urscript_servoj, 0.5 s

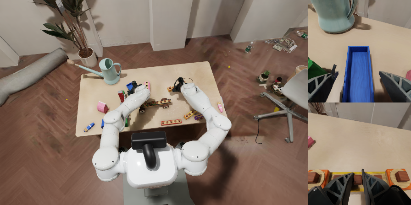R joints -34 -44 23 -72 72 35 -6, 624 -235 103, 66 22 -72, 32 -95 0, 13. L joints 27 -85 -9 -42 -107 4 62, 651 125 62, 62 35 -71, 49 -87 0, 71. Camera -138 -21 1304, 46 -1 -89, -6 -100 -2
servoj([-0.5976, -0.7684, 0.3969, -1.2524, 1.2506, 0.6079, -0.1050]) # right
rq_move(213) # right
servoj([0.4711, -1.4808, -0.1538, -0.7300, -1.8668, 0.0671, 1.0889]) # left
rq_move(35) # left

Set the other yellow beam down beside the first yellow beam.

servoj([-0.6918, -0.5614, 0.4278, -1.4614, 1.2249, 0.5710, -0.0103]) # right
rq_move(255) # right
